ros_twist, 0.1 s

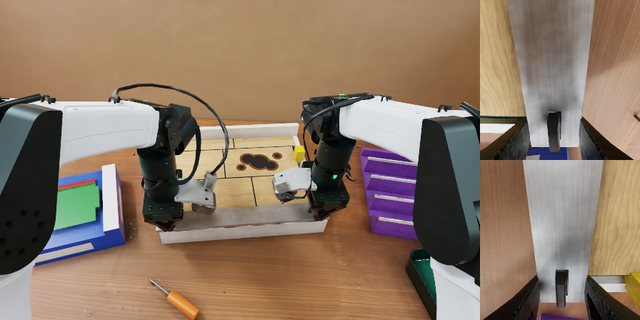R 402 -151 59, 1 0 -100, 99 14 1, 42. L 360 148 59, 2 2 -100, -99 -14 -2, 42. Camera -19 8 590, 72 0 -69, 3 -100 3

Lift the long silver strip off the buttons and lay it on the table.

right_twist: {linear: {x: 0.000, y: 0.000, z: 0.000}, angular: {x: 0.00, y: 0.00, z: 0.00}}
right_gripper: {position: 0.031}
left_twist: {linear: {x: -0.005, y: -0.002, z: 0.000}, angular: {x: 0.00, y: 0.00, z: 0.00}}
left_gripper: {position: 0.031}
